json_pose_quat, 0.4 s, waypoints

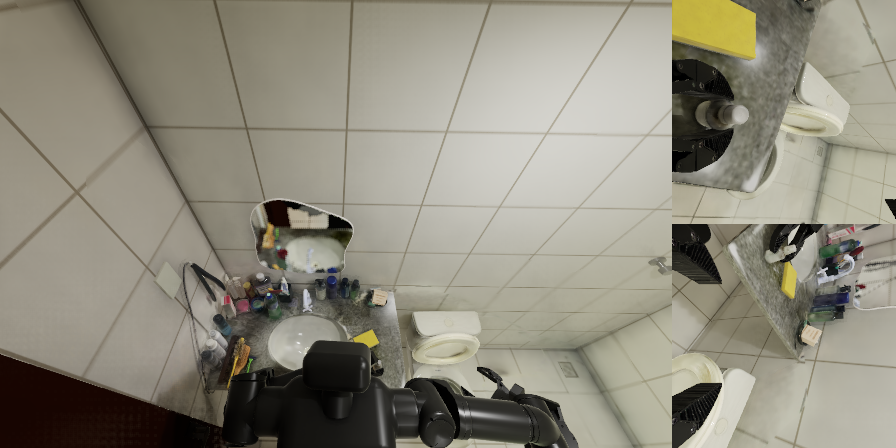R 173 -529 123, 70 56 -44, 62 -78 0, 105. L 229 -185 41, 32 -68 -67, -91 -42 0, 33. Camera -99 9 1309, 68 0 -73, 1 -100 1
{"right": {"position": [0.173, -0.529, 0.123], "rotation": [0.173, -0.801, -0.280, -0.500], "gripper": 0.105}, "left": {"position": [0.229, -0.185, 0.041], "rotation": [0.219, 0.769, -0.491, 0.345], "gripper": 0.033}}

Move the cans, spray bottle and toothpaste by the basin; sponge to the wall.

{"right": {"rotation": [0.174, -0.801, -0.279, -0.500]}, "left": {"position": [0.230, -0.185, 0.041], "gripper": 0.059}}
